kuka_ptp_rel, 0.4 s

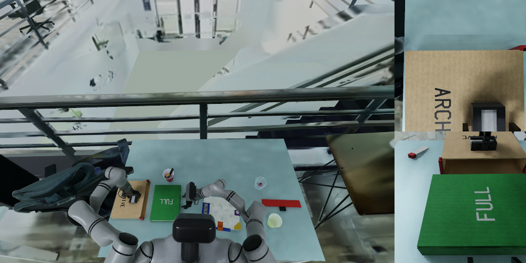R joints 46 113 -117 -70 -111 -62 127, 313 75 42, 0 62 -78, 100 1 0, 58. L joints -34 -65 118 71 101 82 -195, 332 392 74, 0 0 -100, 0 -100 0, 61. Camera -72 -48 1233, 62 4 -78, 2 -100 -3

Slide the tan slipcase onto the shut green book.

R: PTP_REL {A1 1.67, A2 0.05, A3 -3.68, A4 2.88, A5 2.39, A6 4.03, A7 -0.23}
R: GRIP(58.9)
L: PTP_REL {A1 -0.04, A2 -0.48, A3 0.21, A4 -0.56, A5 0.26, A6 -0.38, A7 0.27}
L: GRIP(62.2)
